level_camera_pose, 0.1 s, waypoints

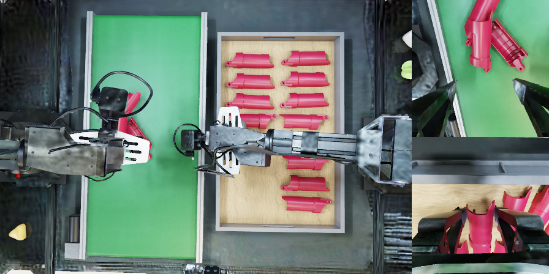R 61 838 13, 23 97 -1, 1 0 100, 37. L -220 716 6, -18 97 14, 97 20 -11, 64. Camera 885, -3 100 3, 100 3 0
R515710253523597499501500600037 L445679251482597514597520489064

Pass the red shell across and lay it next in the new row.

R514713254525597499502500600001 L444681252479597514597523489064
